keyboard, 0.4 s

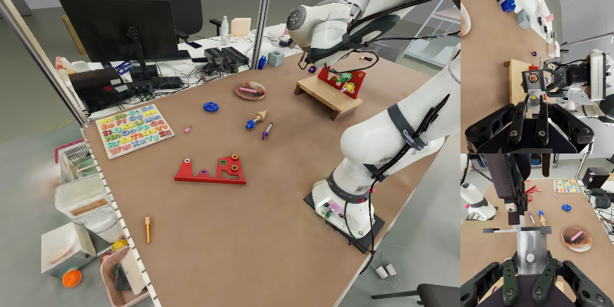R 476 377 986, -46 79 -41, -66 1 76, 65. L 443 337 914, 64 48 59, 42 -87 25, 27. Camera 669, 5 76 65, 100 -7 0

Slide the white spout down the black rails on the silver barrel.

R> w2 x40 L> a2 r1 w2 q1 l1 x27
